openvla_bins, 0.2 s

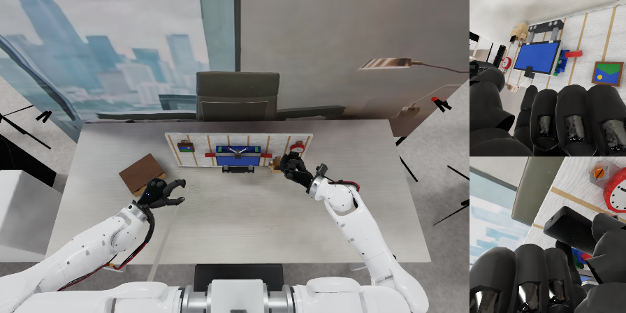R 221 5 1083, 9 -65 75, 98 20 6, 32, tips -21 -125 195, -12 -167 195, -19 -118 105, -9 -115 98, 5 -116 88. L -188 129 1008, 86 18 47, 2 -95 32, 32, tips -23 135 201, -15 170 194, -13 122 113, 1 121 103, 13 122 91. Camera 1233, -2 -45 -89

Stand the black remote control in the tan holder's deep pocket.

116 124 135 138 135 110 0 128 128 128 128 128 128 128 128 128 128 128 128 128 128 128 128 128 128 128 128 128 91 128 128 128 128 128 128 128 128 128 128 128 128 128 128 128
